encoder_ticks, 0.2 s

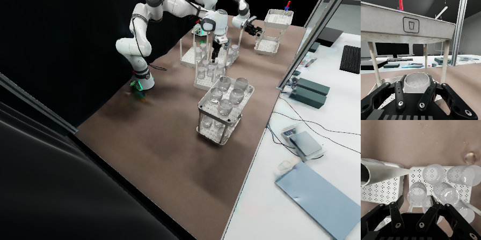R joints -74 -59 106 -105 61 110 4, 424 -70 126, 0 -1 -100, 14 -99 1, 80. L joints 84 74 -65 -132 -141 144 -133, 636 521 129, 96 -27 -9, -27 -96 0, 68. Camera 854 -1148 861, -37 44 -82, 83 56 -7
1211,1376,3249,857,2746,3303,2091,80,3008,2893,1312,542,439,3682,539,68

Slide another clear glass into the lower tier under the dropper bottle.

1204,1370,3264,854,2760,3317,2084,76,2928,2908,1312,626,408,3693,540,28
